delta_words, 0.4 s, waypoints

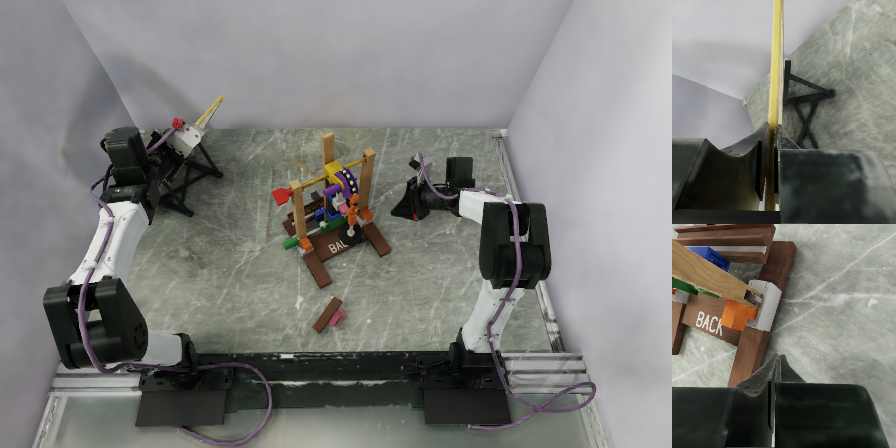R 169 897 581, -78 50 38, 60 42 68, 0. L -359 711 619, 17 35 92, 74 57 -35, 6. Camera 963, 1 86 51, 100 -1 0

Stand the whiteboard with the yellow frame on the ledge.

R right 0 tipaway 0 L left 16 up 52 away 9 tipaway 3 tipright 2 close 6
